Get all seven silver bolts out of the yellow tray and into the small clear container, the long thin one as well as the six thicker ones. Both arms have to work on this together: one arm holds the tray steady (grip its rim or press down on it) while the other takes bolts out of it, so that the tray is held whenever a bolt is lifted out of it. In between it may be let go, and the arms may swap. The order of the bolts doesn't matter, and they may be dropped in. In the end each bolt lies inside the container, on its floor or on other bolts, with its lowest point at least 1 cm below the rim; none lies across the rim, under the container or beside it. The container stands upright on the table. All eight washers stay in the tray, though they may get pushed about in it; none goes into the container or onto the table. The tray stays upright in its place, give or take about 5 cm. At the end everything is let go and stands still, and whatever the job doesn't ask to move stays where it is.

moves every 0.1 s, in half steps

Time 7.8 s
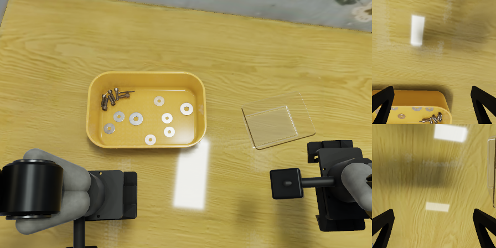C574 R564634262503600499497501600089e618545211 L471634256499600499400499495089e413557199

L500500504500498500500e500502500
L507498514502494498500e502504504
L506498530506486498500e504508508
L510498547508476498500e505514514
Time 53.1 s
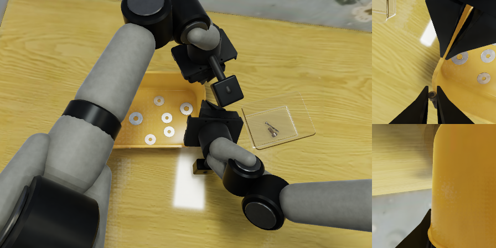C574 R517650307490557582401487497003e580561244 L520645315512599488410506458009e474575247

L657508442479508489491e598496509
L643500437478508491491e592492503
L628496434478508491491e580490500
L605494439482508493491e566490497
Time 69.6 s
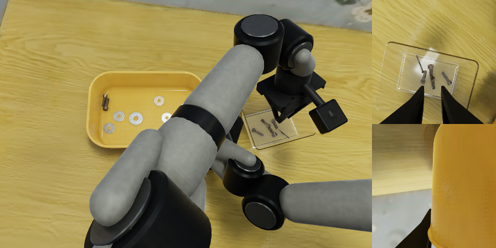C574 R517650307490557582401487497003e580561244 L555644297515593466413496451019e495568247

L496500506e506488500
L500498504
L508494504
L508494504
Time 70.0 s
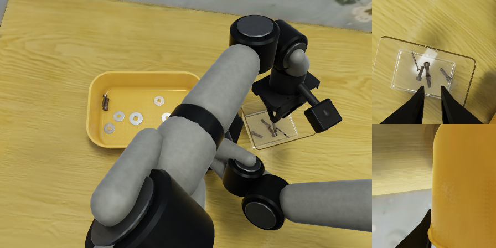C574 R517650307490557582401487497003e580561244 L553644297515593465413495450019e496567247

L506496502
L504498500
hold
hold
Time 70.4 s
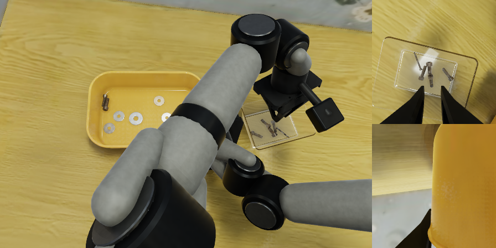C574 R517650307490557582401487497003e580561244 L554644297515593466413496450019e495567247

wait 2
L488502509506504502500e494500502
L450502535518510505500e476496505
L396500569534520510500e450488507
L339494592543526518500e421480508
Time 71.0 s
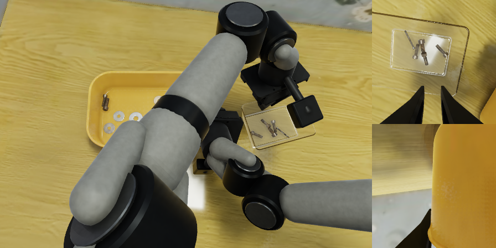C574 R517650307490557582401487497003e580561244 L543643305510598480408501461019e490565248

L301484590545534524500e404470505
L280466573539542526500e394456499
L265454544527544529500e390446490
L261446514514540531500e393442480
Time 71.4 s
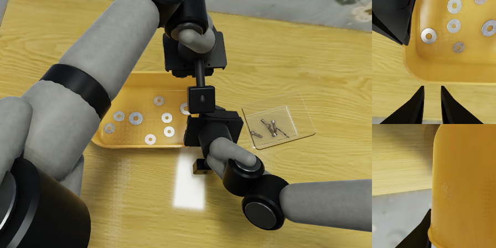C574 R517650307490557582401487497003e580561244 L501636316491599504401491493019e470557247

L274444486502534530500e401440471
L301446468495526528500e418446468
L348454462493516522500e437456471
L405470473495508512500e461472478
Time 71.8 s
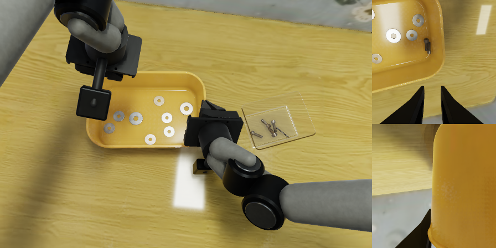C574 R517650307490557582401487497003e580561244 L467627310476597503404475510019e456547242

L458486490e484488491
L488496497
hold
hold
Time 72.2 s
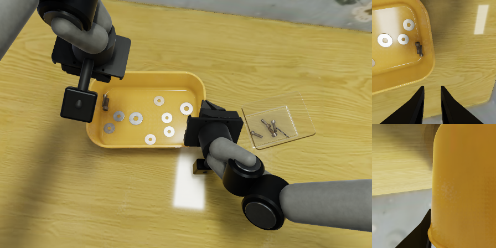C574 R517650307490557582401487497003e580561244 L464626309475597503404474512019e454546241

hold
hold
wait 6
L500512502
L500524500
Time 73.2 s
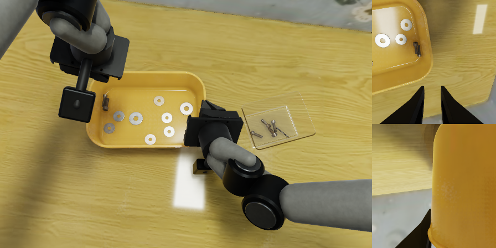C574 R517650307490557582401487497003e580561244 L463626309473596503404473512019e454546240

L502534500
L506538498
L508536500
L512534501
